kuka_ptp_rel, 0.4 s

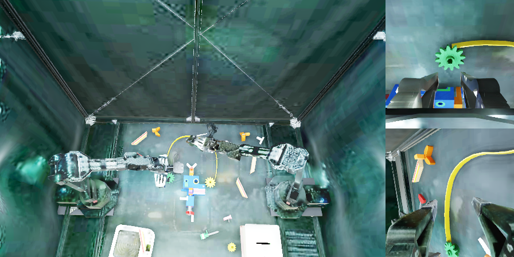R joints -30 18 23 -15 -5 89, 254 11 95, 37 70 -61, -3 -65 -76, 42. L joints 17 -1 37 -10 35 26, 88 117 71, -1 -35 -94, 100 -3 0, 31. Camera -226 20 1231, 44 -2 -90, 1 -100 2

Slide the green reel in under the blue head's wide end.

R: PTP_REL {A1 0.08, A2 -0.07, A3 0.17, A4 2.21, A5 -0.17, A6 -2.01}
R: GRIP(43.7)
L: PTP_REL {A1 0.05, A2 -0.07, A3 -0.02, A4 0.04, A5 0.10, A6 0.04}
L: GRIP(31.7)
